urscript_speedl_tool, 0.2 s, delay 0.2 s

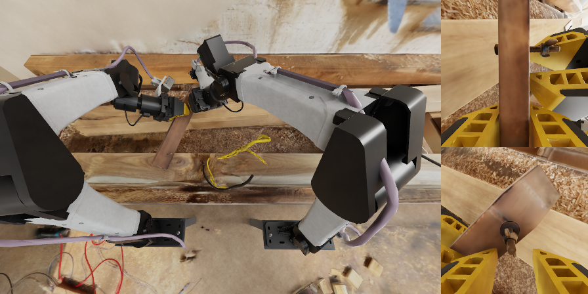R -74 417 340, -52 79 33, 80 31 51, 35. L -125 421 308, 80 57 17, 60 -77 -22, 21. Camera 553, -1 92 40, 100 1 0

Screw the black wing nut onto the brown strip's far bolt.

speedl(in_tool([0.012, 0.056, -0.120, -0.02, 0.02, 0.01]), a=5) # right
rq_move(135) # right
speedl(in_tool([-0.016, -0.036, -0.066, 0.50, 0.03, 0.05]), a=5) # left
rq_move(255) # left
